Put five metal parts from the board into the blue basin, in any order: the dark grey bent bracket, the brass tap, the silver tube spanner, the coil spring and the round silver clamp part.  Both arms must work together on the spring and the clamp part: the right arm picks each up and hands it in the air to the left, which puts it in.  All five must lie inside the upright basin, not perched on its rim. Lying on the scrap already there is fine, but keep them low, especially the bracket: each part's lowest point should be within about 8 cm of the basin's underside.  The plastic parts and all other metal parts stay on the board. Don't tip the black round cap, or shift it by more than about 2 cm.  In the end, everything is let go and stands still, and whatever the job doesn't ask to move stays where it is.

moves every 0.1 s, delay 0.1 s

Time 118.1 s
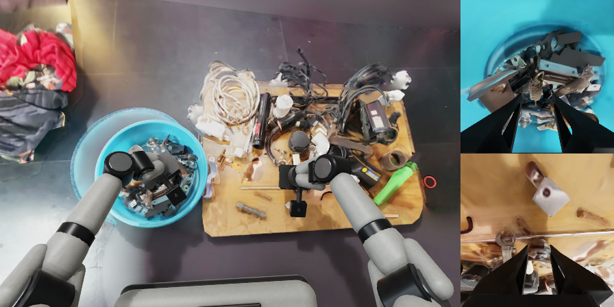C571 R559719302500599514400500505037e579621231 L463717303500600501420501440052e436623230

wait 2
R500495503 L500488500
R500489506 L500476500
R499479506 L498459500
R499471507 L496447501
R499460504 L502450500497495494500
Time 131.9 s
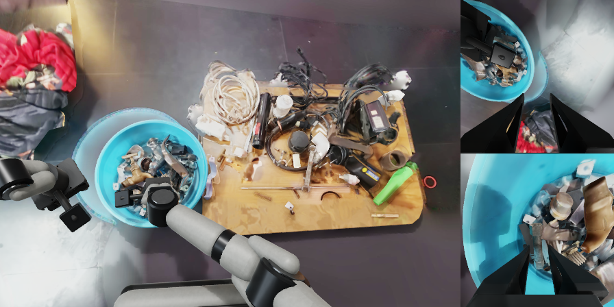C571 R459717285478598498487499599035e530627236 L421675284500600500420500439044e402591207

R503456500
R509447498
R526447496
R541452493
R553464491499501497500
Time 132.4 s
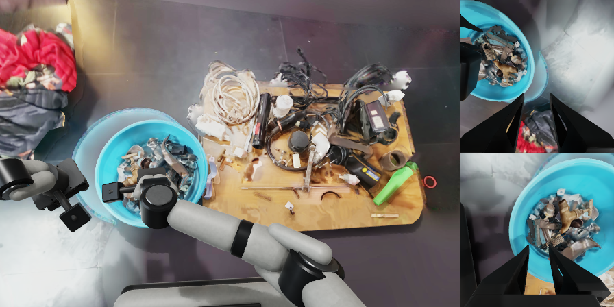C571 R464690284476597499486498599035e544622240 L421675284500600500420500439044e402591207

R555471491499502497500
R541480491
R530487493
R516495495
R506499496
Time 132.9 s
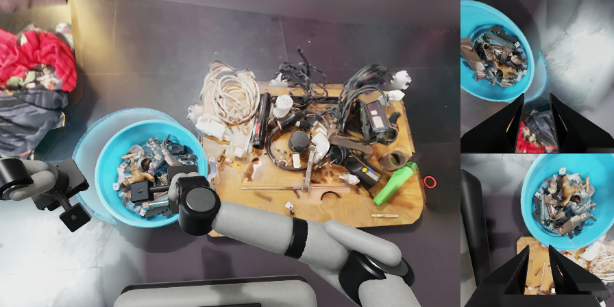C571 R481679282478598499487498599035e562615240 L421675284500600500420500439044e402591207

R502502497
R501502497
R501502497
R501501497
R501501498
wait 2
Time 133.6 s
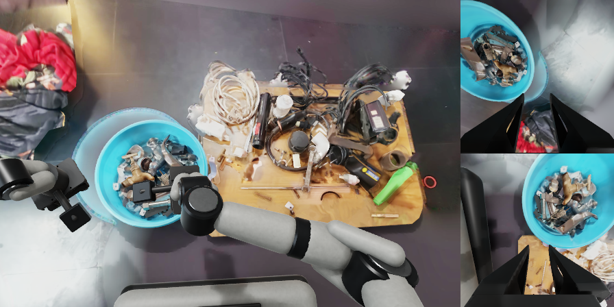C571 R481679281479598498487499599035e563615240 L421675284500600500420500439044e402591207

hold
hold
hold
hold
hold
